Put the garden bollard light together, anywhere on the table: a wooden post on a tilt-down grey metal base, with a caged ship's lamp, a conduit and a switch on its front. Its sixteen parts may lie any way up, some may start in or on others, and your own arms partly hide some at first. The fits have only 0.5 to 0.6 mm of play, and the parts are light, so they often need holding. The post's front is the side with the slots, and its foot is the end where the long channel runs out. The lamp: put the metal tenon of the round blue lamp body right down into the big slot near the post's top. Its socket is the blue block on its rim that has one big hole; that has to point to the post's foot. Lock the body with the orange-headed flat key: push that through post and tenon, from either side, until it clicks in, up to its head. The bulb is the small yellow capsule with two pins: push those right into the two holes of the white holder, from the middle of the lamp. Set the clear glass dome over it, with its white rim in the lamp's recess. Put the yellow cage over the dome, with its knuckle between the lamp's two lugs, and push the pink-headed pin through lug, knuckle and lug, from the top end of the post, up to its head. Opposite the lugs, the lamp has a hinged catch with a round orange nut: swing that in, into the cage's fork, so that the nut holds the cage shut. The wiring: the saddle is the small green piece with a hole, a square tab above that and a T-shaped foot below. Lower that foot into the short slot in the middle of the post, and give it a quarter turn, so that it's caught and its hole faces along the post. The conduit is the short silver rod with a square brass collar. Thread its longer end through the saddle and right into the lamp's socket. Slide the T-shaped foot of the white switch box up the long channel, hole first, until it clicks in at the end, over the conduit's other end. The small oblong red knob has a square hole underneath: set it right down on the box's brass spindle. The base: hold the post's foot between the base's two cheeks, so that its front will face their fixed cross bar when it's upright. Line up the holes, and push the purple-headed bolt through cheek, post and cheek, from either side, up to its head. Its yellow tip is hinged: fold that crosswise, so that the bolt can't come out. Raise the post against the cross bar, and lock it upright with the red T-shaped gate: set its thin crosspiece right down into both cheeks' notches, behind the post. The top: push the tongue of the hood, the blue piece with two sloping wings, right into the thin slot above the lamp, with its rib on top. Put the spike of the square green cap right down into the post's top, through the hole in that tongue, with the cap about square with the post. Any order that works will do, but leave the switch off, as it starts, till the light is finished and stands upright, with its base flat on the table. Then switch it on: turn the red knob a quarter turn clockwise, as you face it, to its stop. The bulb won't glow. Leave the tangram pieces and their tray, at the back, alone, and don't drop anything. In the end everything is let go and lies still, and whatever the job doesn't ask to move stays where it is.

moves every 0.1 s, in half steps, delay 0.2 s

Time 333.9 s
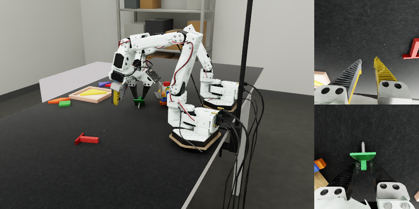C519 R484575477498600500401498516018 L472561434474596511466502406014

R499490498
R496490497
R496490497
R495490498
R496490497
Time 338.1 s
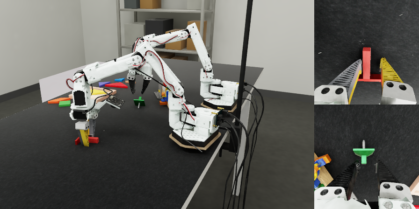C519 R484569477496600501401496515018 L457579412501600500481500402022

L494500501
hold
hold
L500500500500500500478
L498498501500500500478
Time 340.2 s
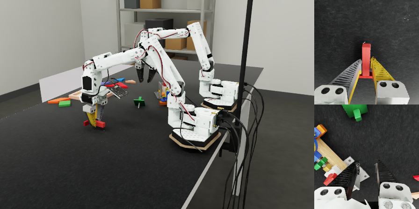C519 R490564496498600501411498546018 L459576435495600501447498415009

L561498579498542496491
L560500568499538498491
L541514540499524498491
L521524518499510498491
L509520504
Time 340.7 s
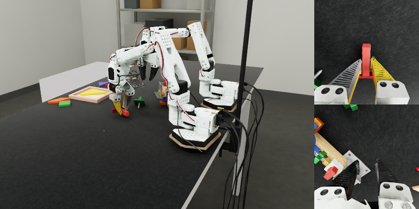C519 R491564498497600501412497548018 L473577454499600500420499441009

L506514499
L504506500
L504502503
hold
hold
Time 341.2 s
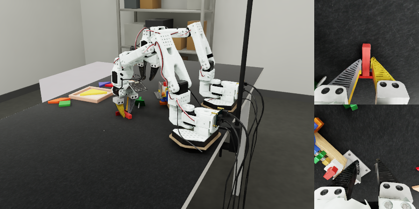C519 R491564498497600501412497548018 L474579454499600499419499441009

hold
hold
L500500500500500500514
L500500500500500500510
L500496504501500502507
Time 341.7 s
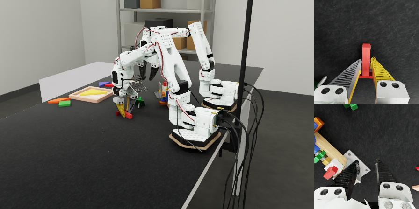C519 R491564498497600501412497548018 L474579455499600499420499440010

L500494504502500504500
L501496502
hold
L498496501
L499496503
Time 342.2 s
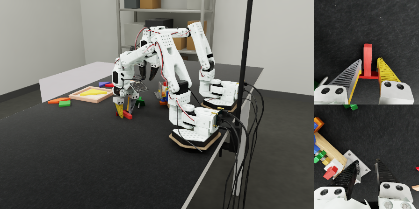C519 R491564498497600501412497548018 L474579455499600499420499440018

L499496503
hold
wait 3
L494482492500496500500
L487462484500492500500
R484506481501482502506 L472458456499476498500
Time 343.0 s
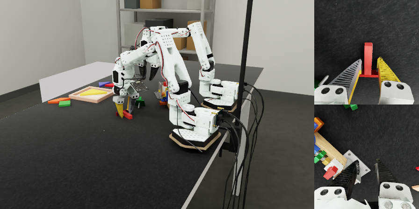C519 R491564498497600501412497548018 L474578456497600501420499440018

R467514463502466504506 L460464428495462494500
R455520435504448503500 L460468415496456493500
R449522418504436503500 L466468412497456495500
R451522406504430503500 L477470413496458493500
R458524402504430503500 L483472416498460492500
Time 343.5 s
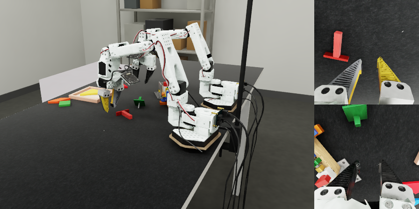C519 R484566488494600502402493517023 L463569440494600502442498419018

R467524398504432503500 L491476430499468494500
R475524396504432503500 L499482446499476494500
R484522405503440501500 L505490470498488492500
R491520412503448501500 L509496486498496492500
R497516434503460501500 L511500494498500492500
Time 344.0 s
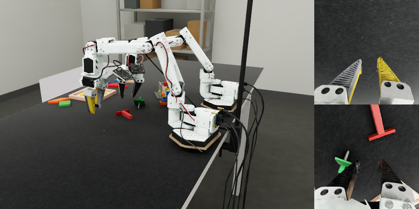C519 R476571464490599500409491459023 L458563426493600501464498407018

R501514450503470501500 L512502494497500490500
R501508472500484500500 L512500494498498492500
R502506487 L512502494497500490500
R501506493 L507500496499500494500
R501504493 L505500497
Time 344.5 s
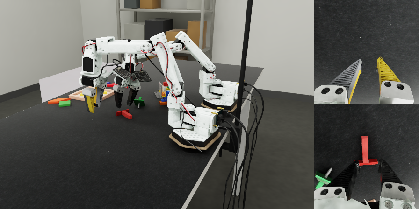C519 R475572455489599499420490441023 L459563425494600501464499407018

R503504492
R502506495
R503506496
R503504496
hold
